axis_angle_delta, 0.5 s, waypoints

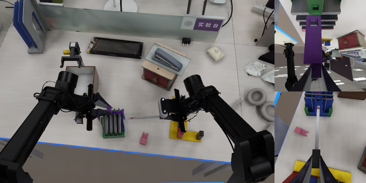R 322 -112 80, -2 61 -79, 100 5 1, 17. L 311 104 177, 3 -78 -62, 100 4 -1, 20. Camera 1 0 953, 44 0 -90, -1 -100 -1

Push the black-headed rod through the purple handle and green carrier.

right position: 0.0 0.0 0.0; rotation: -0.39 0.22 0.89 0.3; gripper: 0.0
left position: 0.1 0.0 -0.2; rotation: -0.49 0.75 0.45 0.4; gripper: 0.0
